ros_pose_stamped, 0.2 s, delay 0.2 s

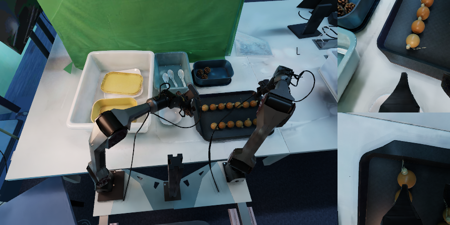R 335 -526 88, 6 -4 -100, -98 -20 -5, 52. L 303 -130 126, 31 -53 -79, -92 -39 -10, 49. Camera -179 15 893, 51 -3 -86, -7 -100 -1
right_pose: {position: {x: 0.3347, y: -0.5261, z: 0.0884}, orientation: {x: -0.773, y: 0.633, z: -0.034, w: 0.003}}
right_gripper: {position: 0.0516}
left_pose: {position: {x: 0.3029, y: -0.1297, z: 0.1257}, orientation: {x: 0.779, y: -0.535, z: 0.295, w: 0.138}}
left_gripper: {position: 0.0491}

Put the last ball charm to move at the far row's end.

right_pose: {position: {x: 0.3348, y: -0.5262, z: 0.0886}, orientation: {x: -0.773, y: 0.633, z: -0.034, w: 0.003}}
right_gripper: {position: 0.0517}
left_pose: {position: {x: 0.2756, y: -0.0540, z: 0.1786}, orientation: {x: 0.777, y: -0.518, z: 0.315, w: 0.170}}
left_gripper: {position: 0.0500}
